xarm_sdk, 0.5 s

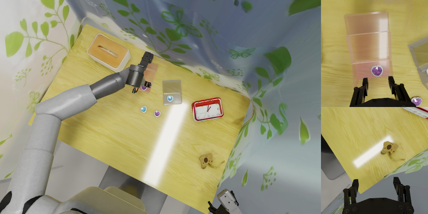R 207 -325 241, 22 38 -90, 86 -50 0, 72. L 528 171 68, 17 2 -99, 11 -99 0, 43. Camera 308 -30 1096, 14 7 -99, 43 -90 0
right.set_servo_cartesian([207.4, -324.7, 241.2, 179.9, -26.1, 59.9])
right.set_gripper_position(850)
left.set_servo_cartesian([527.6, 170.7, 67.9, 179.9, -9.9, 6.4])
left.set_gripper_position(509)

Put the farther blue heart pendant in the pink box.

right.set_servo_cartesian([207.5, -324.8, 241.3, 179.9, -26.1, 59.9])
left.set_servo_cartesian([472.8, 146.3, 82.6, 179.6, -11.0, -2.8])
left.set_gripper_position(574)
